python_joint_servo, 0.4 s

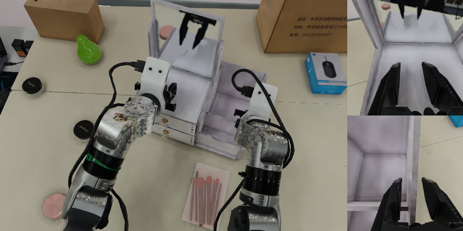R joints -57 1 -23 14 12 72 -32, 425 -163 74, 68 -23 -70, -31 -95 2, 28. L joints -61 18 -13 15 -40 58 16, 456 51 145, 84 -27 -47, -30 -95 -1, 29. Camera 64 12 668, 51 3 -86, 6 -100 0
right.servo_j([-0.993, 0.011, -0.394, 0.253, 0.207, 1.256, -0.564])
right.gripper.move(0.028)
left.servo_j([-1.072, 0.321, -0.234, 0.257, -0.703, 1.006, 0.286])
left.gripper.move(0.029)

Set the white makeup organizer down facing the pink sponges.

right.servo_j([-1.181, -0.071, -0.485, 0.549, 0.216, 1.258, -0.564])
left.servo_j([-1.064, 0.126, -0.240, 0.143, -0.707, 1.050, 0.514])
left.gripper.move(0.030)
